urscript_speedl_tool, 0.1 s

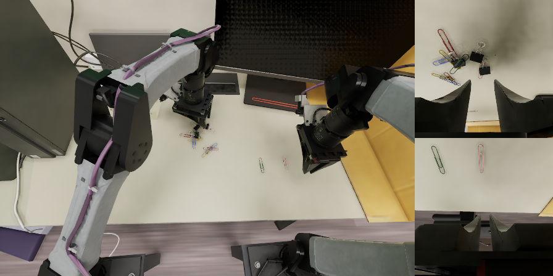R 281 447 169, 0 100 -2, 100 0 8, 15. L 12 500 346, -1 100 -3, 29 3 96, 38. Camera 544, 4 87 49, 100 -5 0

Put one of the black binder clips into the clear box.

speedl(in_tool([0.000, 0.000, 0.000, 0.00, 0.00, 0.00]), a=5) # right
rq_move(209) # right
speedl(in_tool([-0.006, 0.010, 0.046, 0.00, 0.00, 0.00]), a=5) # left
rq_move(145) # left
